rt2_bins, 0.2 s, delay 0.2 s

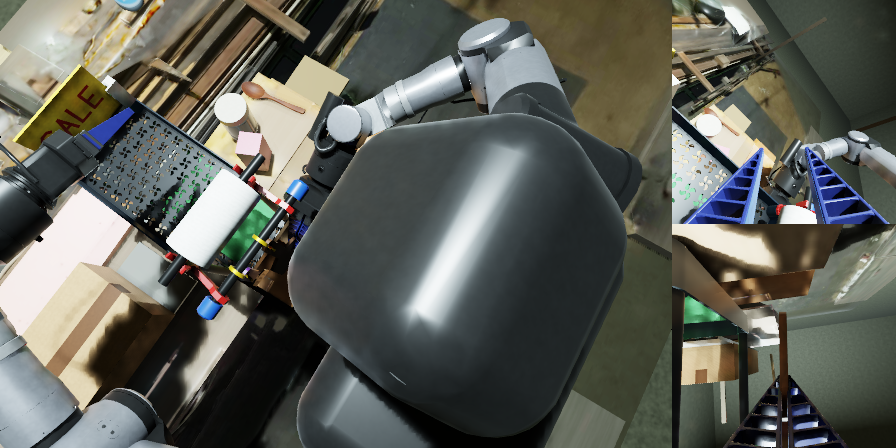R 250 -24 112, -1 84 -54, -99 6 11, 7. L 491 -33 446, 4 -95 -31, -62 -27 74, 42. Camera 113 25 950, 10 -16 -98, -86 -51 0

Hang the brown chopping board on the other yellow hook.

0 128 128 127 127 128 128 177 128 128 128 128 128 128 148
